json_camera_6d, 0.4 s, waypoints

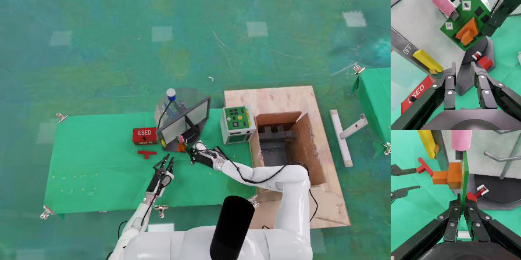R -41 113 1401, -65 -21 73, 65 -65 39, 4. L -138 149 1381, 34 -74 58, 72 60 35, 26. Camera 1468, -1 -38 -93
{"right": {"position": [-0.041, 0.113, 1.401], "rotation": [-0.391, -0.729, -0.562, 0.650, -0.651, 0.392], "gripper": 0.004}, "left": {"position": [-0.138, 0.149, 1.381], "rotation": [0.609, -0.295, -0.736, 0.718, 0.599, 0.353], "gripper": 0.026}}

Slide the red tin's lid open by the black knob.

{"right": {"position": [-0.054, 0.099, 1.401], "rotation": [-0.264, -0.713, -0.649, 0.730, -0.588, 0.349], "gripper": 0.000}, "left": {"position": [-0.193, 0.125, 1.399], "rotation": [0.457, -0.497, -0.738, 0.856, 0.471, 0.213], "gripper": 0.027}}
